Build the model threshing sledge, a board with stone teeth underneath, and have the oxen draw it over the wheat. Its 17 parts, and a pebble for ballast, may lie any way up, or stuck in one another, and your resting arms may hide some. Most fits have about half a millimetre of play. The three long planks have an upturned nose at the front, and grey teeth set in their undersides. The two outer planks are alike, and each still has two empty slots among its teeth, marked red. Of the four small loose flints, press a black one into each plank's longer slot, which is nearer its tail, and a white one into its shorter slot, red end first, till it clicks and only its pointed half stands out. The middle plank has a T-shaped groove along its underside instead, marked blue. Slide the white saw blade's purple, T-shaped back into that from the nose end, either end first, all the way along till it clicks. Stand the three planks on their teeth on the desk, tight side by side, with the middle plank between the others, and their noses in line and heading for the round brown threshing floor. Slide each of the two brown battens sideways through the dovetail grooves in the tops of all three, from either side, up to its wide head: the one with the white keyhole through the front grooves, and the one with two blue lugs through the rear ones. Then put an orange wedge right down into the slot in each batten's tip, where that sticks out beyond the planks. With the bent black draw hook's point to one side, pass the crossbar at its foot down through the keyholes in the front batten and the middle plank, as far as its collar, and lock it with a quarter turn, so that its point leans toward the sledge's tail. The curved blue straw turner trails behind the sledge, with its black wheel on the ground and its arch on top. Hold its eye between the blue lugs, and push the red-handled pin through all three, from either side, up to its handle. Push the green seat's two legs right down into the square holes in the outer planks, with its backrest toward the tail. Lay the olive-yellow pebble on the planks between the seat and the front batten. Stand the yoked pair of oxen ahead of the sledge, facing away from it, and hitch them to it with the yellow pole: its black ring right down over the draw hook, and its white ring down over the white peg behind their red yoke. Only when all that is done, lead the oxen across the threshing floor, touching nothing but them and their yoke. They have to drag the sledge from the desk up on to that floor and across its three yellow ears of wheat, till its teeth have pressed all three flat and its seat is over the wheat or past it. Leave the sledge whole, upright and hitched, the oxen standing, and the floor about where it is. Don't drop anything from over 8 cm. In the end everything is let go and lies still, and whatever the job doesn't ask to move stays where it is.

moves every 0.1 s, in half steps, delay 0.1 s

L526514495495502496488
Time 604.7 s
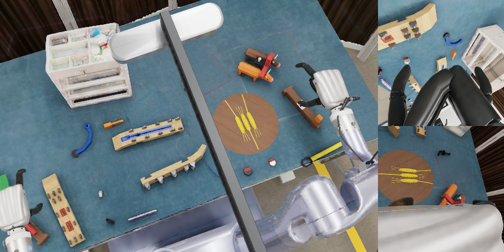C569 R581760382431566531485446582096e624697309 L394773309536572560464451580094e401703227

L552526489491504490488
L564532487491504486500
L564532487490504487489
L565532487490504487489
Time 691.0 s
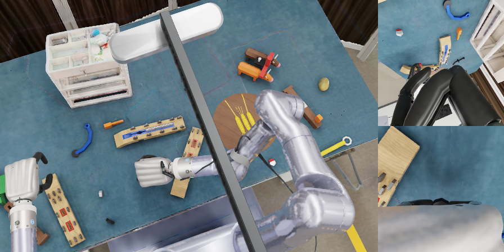C569 R472802330496598517405502467025e555711343 L407763321551573546471465589028e398684255

R466518510492500499490
R472516506494498500490
R480512503
R489512500
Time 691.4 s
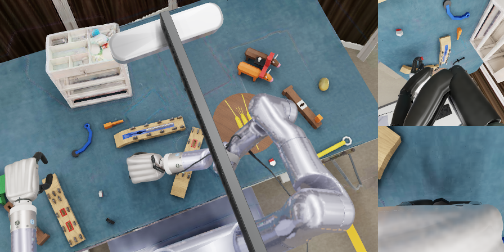C569 R466805332496599513405501468025e552713341 L407763321551573546471465589028e398684255

R497516497
R500516496
R501518498
R501518498
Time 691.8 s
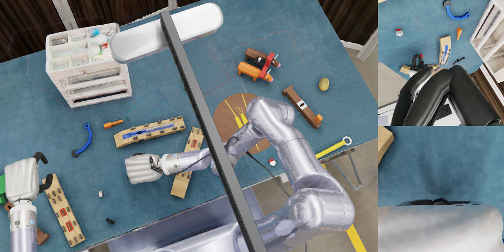C569 R465808332496599512406500467025e551715340 L407763321551573546471465589028e398684255

R501516498
R501510498
R501504498
hold
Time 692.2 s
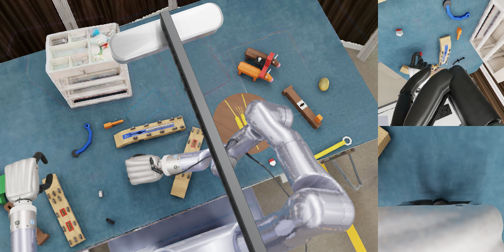C569 R465810332496599513406501467025e550717339 L407763321551573546471465589028e398684255

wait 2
R501512498
R500522500
R500516500497500501514
R501506498
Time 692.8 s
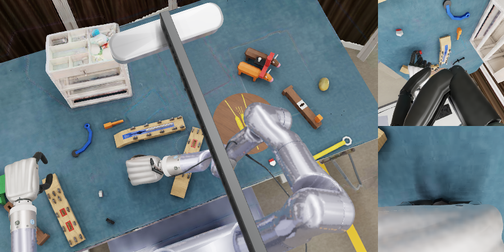C569 R465812332496599511405500468025e550719338 L407763321551573546471465589028e398684255

R501502498502500501512
R500500500503500499506
R501500498498500499513
R501500498498500499512
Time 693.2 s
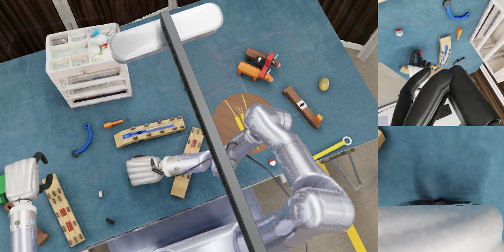C569 R465812332495599512405499468034e550719338 L407763321551573546471465589028e398684255

R500500500501500498508
hold
R503490499
R503478497
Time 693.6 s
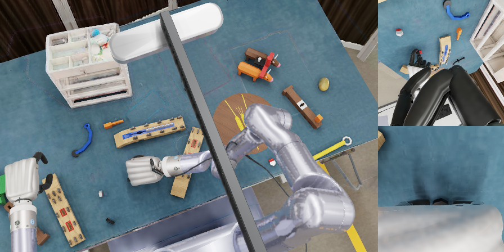C569 R466812331496599512406500467038e551718339 L407763321551573546471465589028e398684255

R501470498
R500470500
R500482500
R499494502
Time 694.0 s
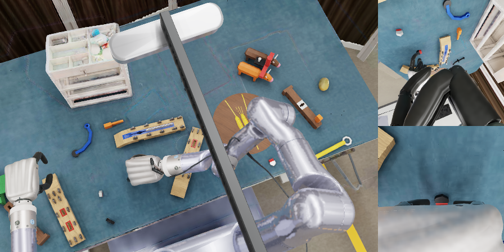C569 R466807331496599512405500468038e551715340 L407763321551573546471465589028e398684255

hold
hold
R523486512496506505500 L503502497501502503521
R547470523494512509500 L507504494502504505521
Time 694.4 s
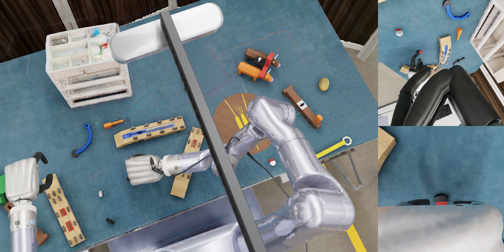C569 R469804332494599510405498470038e556713342 L408763321551573546472464589040e398685254

R553470530494514509500 L509506493502506505511
R552470527494514509500 L514510491504512510500
R555466529494516509500 L520514487508516518500
R552470527494514509500 L523516486509516516500
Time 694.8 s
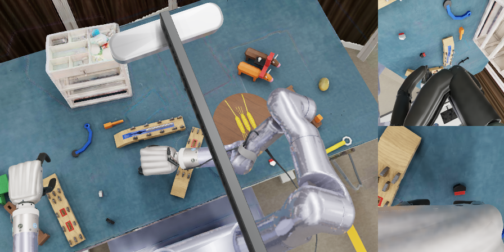C569 R478798336490599507403491479038e566711343 L410765319548576544483459589044e398688254

R552470527494514509500 L524518488507516514500
R556466527494516509500 L524518488508516518500
R552468527494514509500 L524518488507516516500
R552470525494514509500 L525518491507516514500
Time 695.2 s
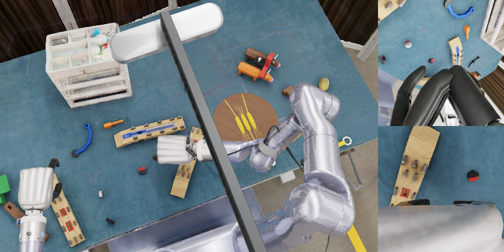C569 R489792342484599503402484490038e577707343 L415768317544579543498453588044e398696253

R556468527494514509500 L525518493508516518500
R552470525494514509500 L525518493507516516500
R530484516499508504500 L531520493508518518500
R510496502 L535524494511522526500
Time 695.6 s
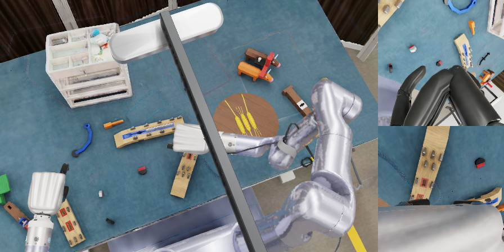C569 R498787346479598502402479499038e585703342 L419771316537583543516449584045e400703253

L542528497511524526500
L541530499511522526500
L542530502511522526500
L544532503511522526500
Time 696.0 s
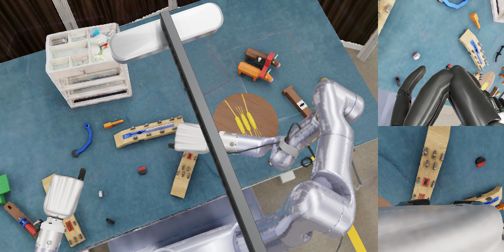C569 R498786346479598502402479499038e586703342 L427777316526586545540448575045e402711254

L543530504511522526500
L545530505511522526500
L545530507510522528500
L545532505509522527500
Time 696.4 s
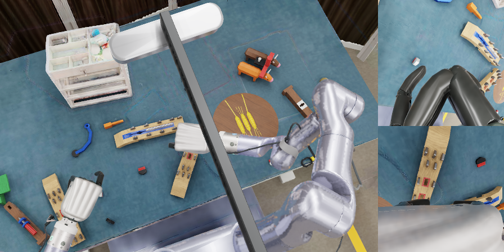C569 R498786346479598502402479499038e586703342 L436784317513586549564455562045e406719256

L545532507510522528500
L545532507510522528500
L546534508510520530500
L546536508510518530500
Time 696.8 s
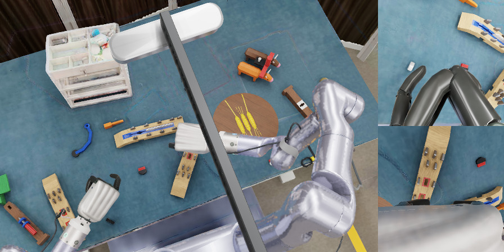C569 R498786346479598502402479499038e586703342 L443790318503584554579465550045e410723259

L548538509510516530500
L549540511509516532500
L548538510508512529500
L539534509507508525500
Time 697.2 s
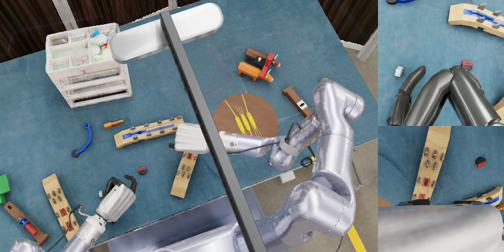C569 R498786346479598502402479499038e586703342 L451798321489579561590482539045e414727263

L531528508506506517500
L517514505503504510500
L516510504503502508500
L515512506504502510500
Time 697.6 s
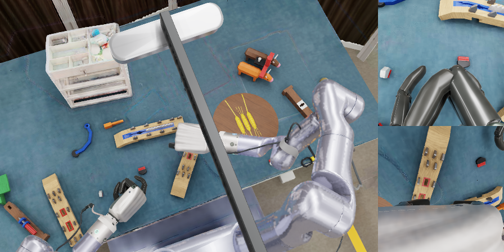C569 R498786346479598502402479499038e586703342 L456801322483575564593491536045e417730264

L517514505503504510500
L513512505503502510500
L511510504503502508500
L512510503501502507500
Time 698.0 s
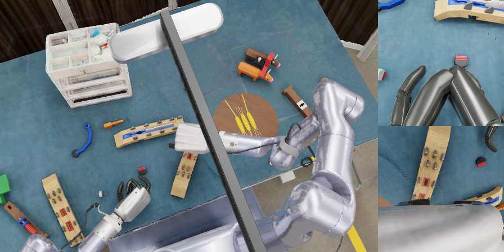C569 R498786346479598502402479499038e586703342 L458804322479572566594496534045e418731264

L511510504503502508500
L509508504e501504492
L506504502e497502492
hold
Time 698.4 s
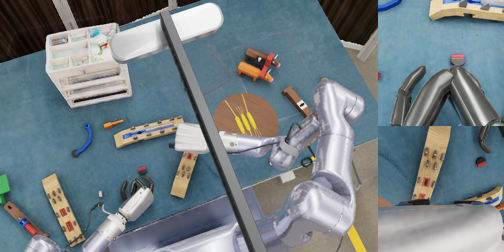C569 R498786346479598502402479499038e586703342 L460806323477571567594499533045e419732264

hold
hold
L519508512499502502500
L534514522
L538514524
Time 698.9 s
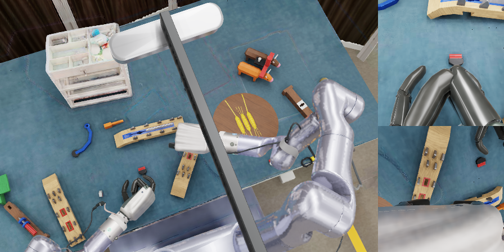C569 R498786346479598502402479499038e586703342 L463807325477571567595500532045e420733265

L523508513
L508512512
L500516515
L502514516
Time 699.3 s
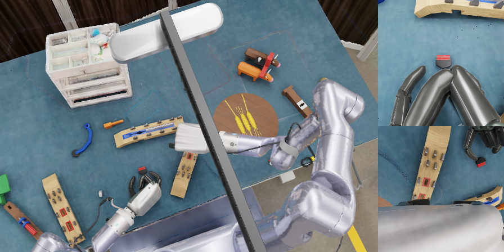C569 R498786346479598502402479499038e586703342 L465810328477571567595500532045e424736266

L503510514
L500510511
L498510510
L499508508
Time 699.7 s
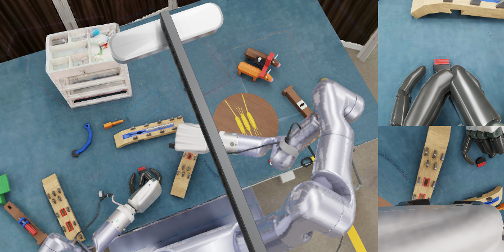C569 R498786346479598502402479499038e586703342 L465812331477571567595500532045e426738266

L501504503
L503504499
L502506501498502499483
L502506501498502499483
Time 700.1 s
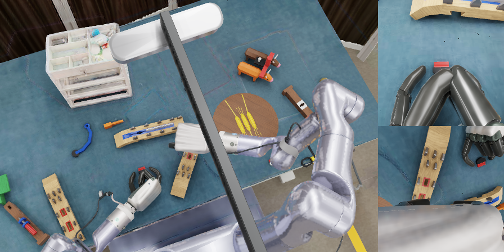C569 R498786346479598502402479499039e586703342 L465812332478570568595499532038e427739265

L500508500499500502483e498504488
L503506499499500502490e498504488
L501504496498500499477
L503504497498502499479
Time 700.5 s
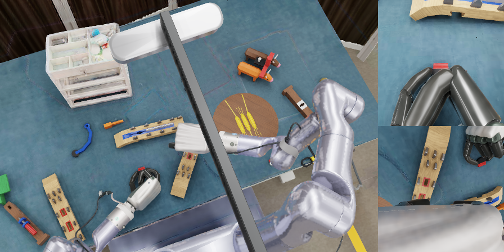C569 R498786346479598502402479499039e586703342 L465812332478570568595499532025e427739264

L503504497499502502479
L501502496499500502479
L501502496
hold
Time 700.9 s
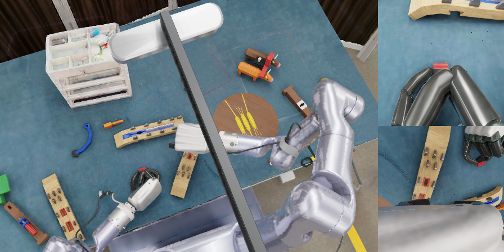C569 R498786346479598502402479499039e586703342 L465812332478570568595500532025e427739264

hold
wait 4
R525490512498508506500 L500480500
R550482525494514510500 L500458500498500499490
R553482528494514509500 L499450504
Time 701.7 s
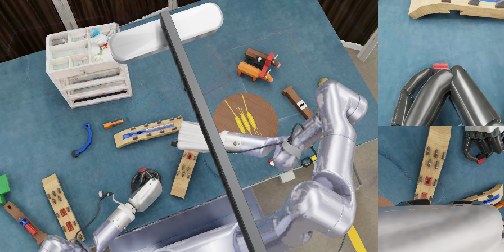C569 R503785348475597500403475505039e590702341 L466809331478571567595500531025e424735266

R553482528497514507500 L506460511494494489490
R558480528494516510500 L518466514486490481490
R552484525494514509500 L520470514486492481490
R553482528495514507500 L519478516486492481490
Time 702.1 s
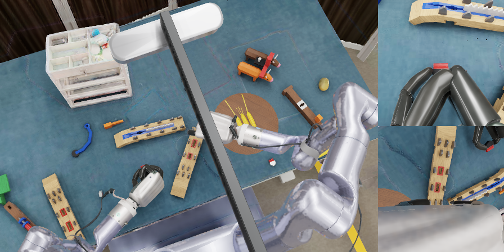C569 R514781353469595499406470516039e598699337 L469803333482579559593494536025e419729270

R560478528494516510500 L521482517486488481490
R555482529496516509500 L520482514487490484490
R554484526494514509500 L520484514488492482490
R558480528494516510500 L521484517487490480490
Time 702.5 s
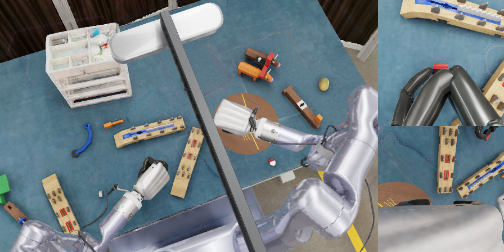C569 R525777358462592497411464528039e603697334 L473801335488587549589487544025e417725272

R553482528497514507500 L522484515488490482490
R527490513499506504500 L524484516484490481490
R507498503 L529486518480486475490
L532484522480486475490
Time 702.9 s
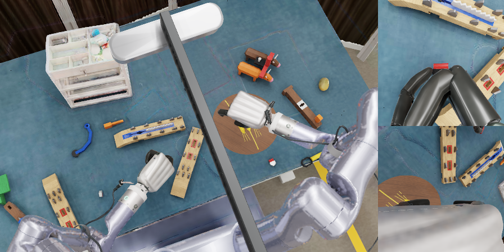C569 R532775362459591498414462534039e606695332 L478798338499593536582480554025e417723275

L533486520478486474490
L532488522479486472490
L532490523479486472490
L532490522480486475490
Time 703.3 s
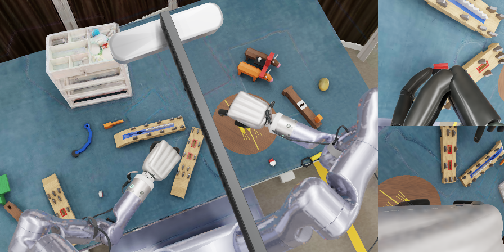C569 R532775362459591498414462534039e606695332 L484797342514597520572476565025e418722278

L535490520480486475490
L536492519479486472490
L535492520479486472490
L535492520478486474490
